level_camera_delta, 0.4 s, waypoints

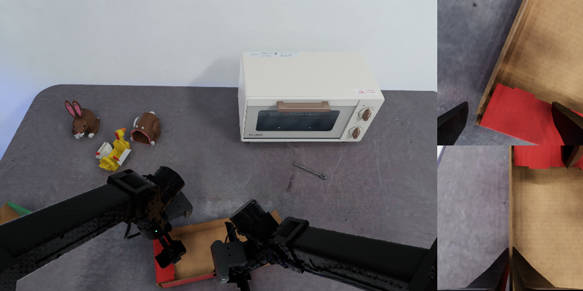R 2 710 193, -59 80 -9, -20 -4 98, 2. L -128 698 261, 6 100 2, 58 -1 -81, 78. Camera 739, 1 79 62, 100 -1 0

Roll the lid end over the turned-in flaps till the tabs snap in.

R501501508503503499498 L488502489496462505501
